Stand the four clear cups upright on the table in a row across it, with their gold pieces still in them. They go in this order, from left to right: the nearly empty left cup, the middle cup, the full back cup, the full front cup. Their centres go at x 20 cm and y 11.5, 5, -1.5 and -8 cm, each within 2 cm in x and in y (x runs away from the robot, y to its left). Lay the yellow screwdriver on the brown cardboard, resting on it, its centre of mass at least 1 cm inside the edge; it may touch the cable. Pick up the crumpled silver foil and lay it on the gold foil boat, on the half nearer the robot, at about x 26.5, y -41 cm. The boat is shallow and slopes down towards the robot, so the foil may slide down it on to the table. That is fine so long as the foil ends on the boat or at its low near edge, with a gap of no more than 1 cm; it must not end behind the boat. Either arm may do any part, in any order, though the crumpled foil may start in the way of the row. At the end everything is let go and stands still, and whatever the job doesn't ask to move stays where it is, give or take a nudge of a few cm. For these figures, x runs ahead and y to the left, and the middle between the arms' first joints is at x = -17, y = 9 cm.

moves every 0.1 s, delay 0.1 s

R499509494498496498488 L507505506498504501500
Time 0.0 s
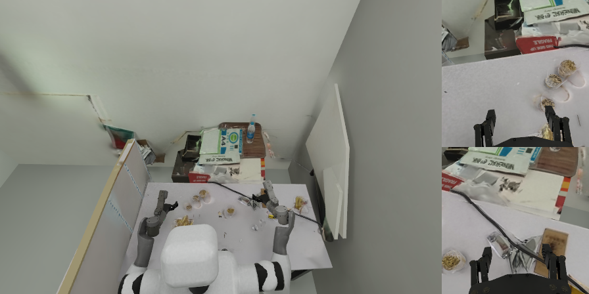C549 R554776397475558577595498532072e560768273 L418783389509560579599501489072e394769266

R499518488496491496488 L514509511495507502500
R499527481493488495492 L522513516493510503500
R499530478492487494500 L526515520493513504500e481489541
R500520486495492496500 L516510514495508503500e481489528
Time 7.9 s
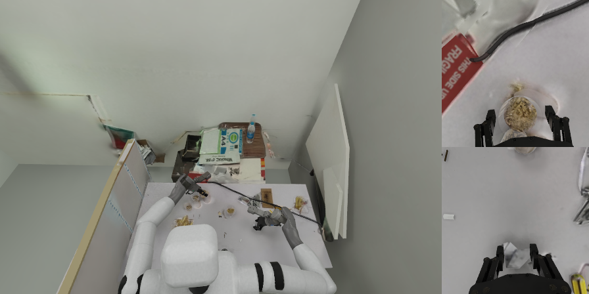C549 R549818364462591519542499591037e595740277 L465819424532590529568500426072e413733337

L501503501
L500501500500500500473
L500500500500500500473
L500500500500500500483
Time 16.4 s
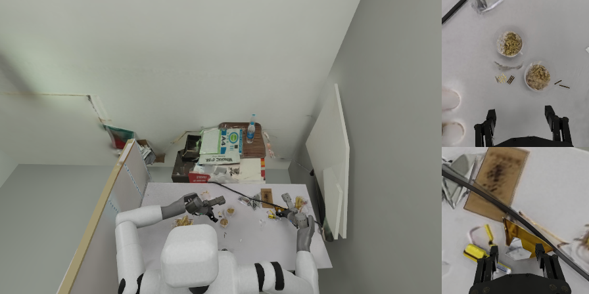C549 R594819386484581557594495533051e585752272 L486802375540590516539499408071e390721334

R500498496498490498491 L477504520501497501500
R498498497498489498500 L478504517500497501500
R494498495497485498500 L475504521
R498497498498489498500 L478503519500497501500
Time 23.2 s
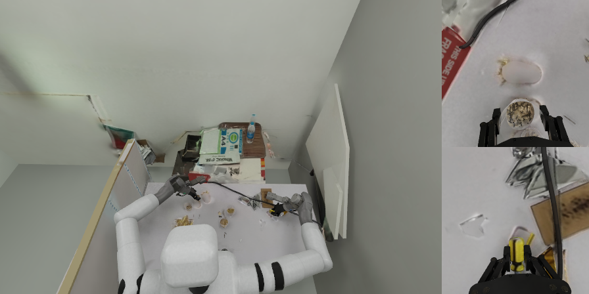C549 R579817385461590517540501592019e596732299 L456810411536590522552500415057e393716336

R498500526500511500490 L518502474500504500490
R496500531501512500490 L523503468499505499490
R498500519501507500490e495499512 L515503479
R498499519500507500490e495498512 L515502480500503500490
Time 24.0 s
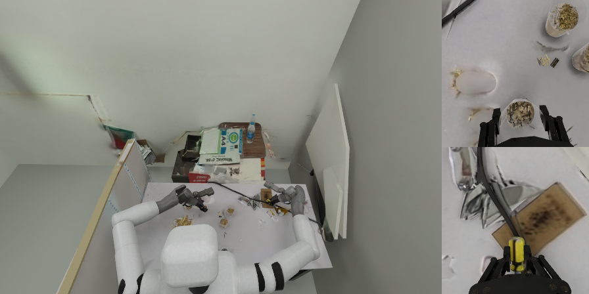C549 R577818403467591527564501577019e588736310 L470811392538591518543500410057e389719333

R499500525500511500490 L519502475500504500490
R496500530501512500490 L524503467499505499490
R498499519501507500490 L515503479
R498499519500507500490 L515503479500503500490
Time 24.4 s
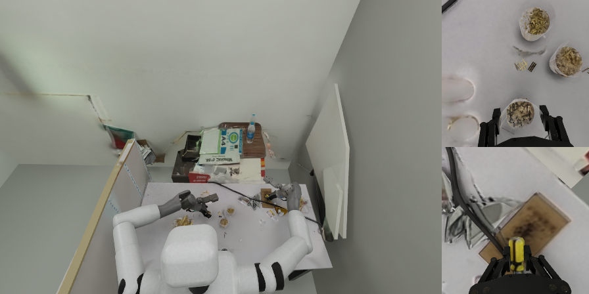C549 R577819412471591531574501567019e583737316 L476811383539591516539500408057e388722333

R500501523500511500490 L518502475500504500490
R496500525501510500490 L522502470499505499490
R498499516500506500490 L515502481
R499503510500506500490 L511507486500503500490
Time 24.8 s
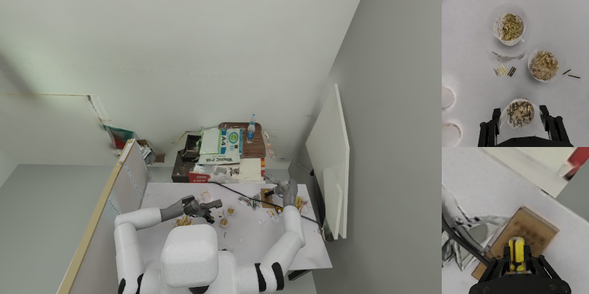C549 R577819420475591534581501558019e578737322 L481812375539591515536500407057e389724332

R501507507500507500490 L510510488500503500490
R499508505500506500490 L509512487499503500490
R500507504500504500490 L506512487499503500490
R500504503500503500490 L504509491
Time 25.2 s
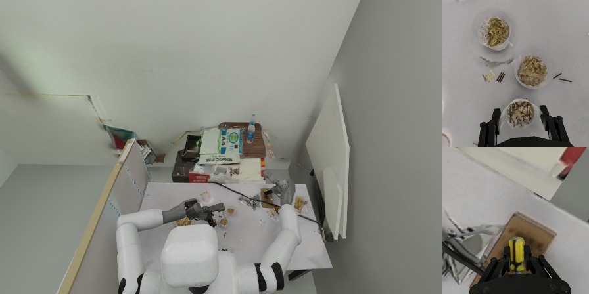C549 R576822423478591536586501551019e574738325 L485814371540590514532500405057e391726332

R501504502 L502509494
R500504502 L502509496
R500505501 L500510496
R501504501501501500490 L500510496
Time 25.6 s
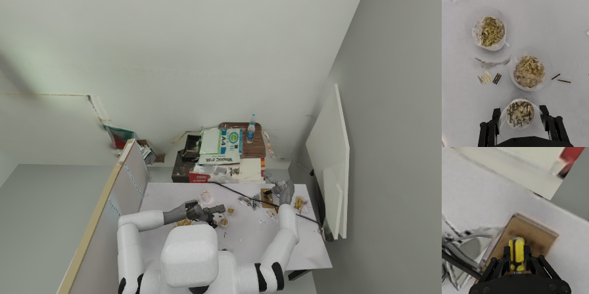C549 R576824423479591536587501549019e573738326 L486817370541590514532500405057e391727332

R501505501 L500510496
R500504500 L501509496
R500502500 L501507495
R501501501500500499518 L501505496499501500516
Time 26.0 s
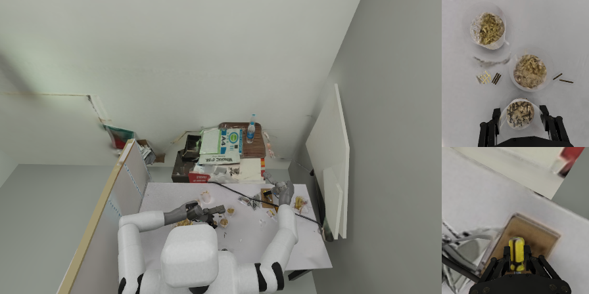C549 R576826423479591537588501548019e572739326 L486819370541590514532500405057e392728332

R501500501500500500518 L500504496499501500516
R500499501500500500514 L500504497500501501512
L500504497
L500504496
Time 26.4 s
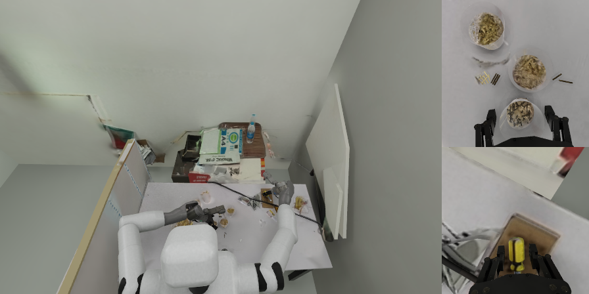C549 R576826424479591537588501548036e571738326 L486819369541590513531500405071e392728332

L499503497
L500502498
hold
hold
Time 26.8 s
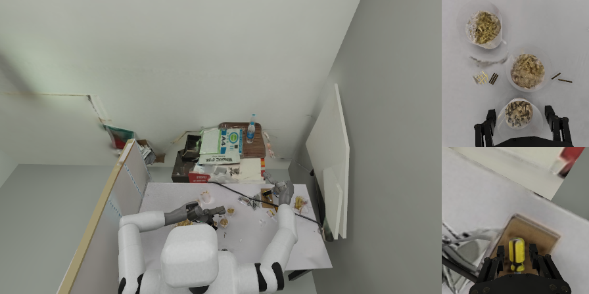C549 R576826424479591537588501548036e572738326 L486820369540591513531500405071e392728332

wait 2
R503487494500495500500 L495489498
R505475488500490500500 L489478497
R498472482501486499500 L481467502500498499500
R486474477501483499500 L476461505501497499500
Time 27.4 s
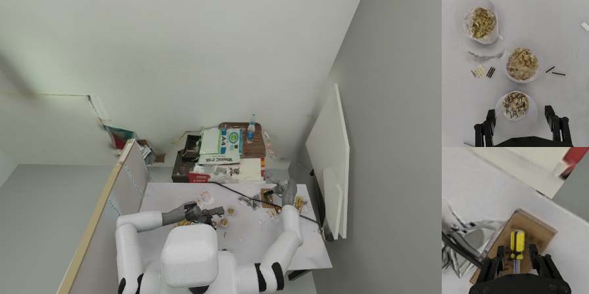C549 R577819420476591535583501556036e577737322 L482815366539591512531499405071e389726331

R475485477500484500500 L474471511
R471494480500486500500 L474482516
R469498482499488500500 L474489518501498499500
R470497482500488500537 L473495518
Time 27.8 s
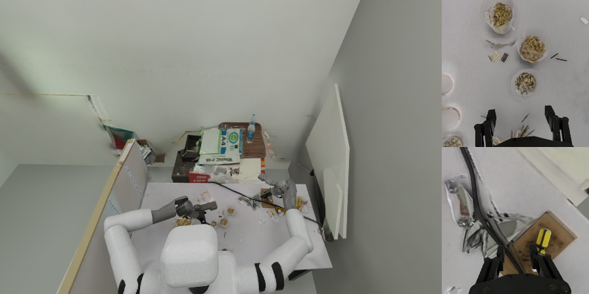C549 R567813412469591529569500572036e584737315 L472806370540591513532500405071e380719328

R469497482500488500537 L473498518
R469498481500488500524 L472499519500498500500
R468498481500488500506 L471499520
R468498481500488500500 L471499520501497500500
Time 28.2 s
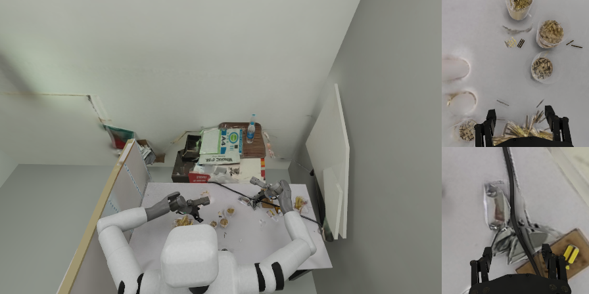C549 R554812406465591524556500583072e586737312 L462805377540591513534499406071e376715326

R468497482500488501500 L472499519
R469497482499488501500 L473499518
R469498482500488500500 L472499520
R468497483500488500500 L471499520500498500500
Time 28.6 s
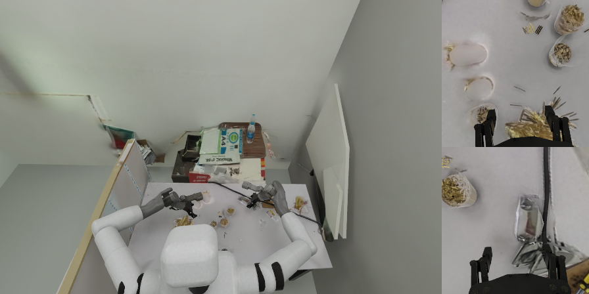C549 R543811399461591518543501590072e587737311 L453805383540591514535499406071e374713324

R467497482500487500500 L471499519
R469496484500488500500 L474500517501498500500
R473496486500491501500e500495505 L477500515e497502496
R478497489500493501500e501494505 L482500512
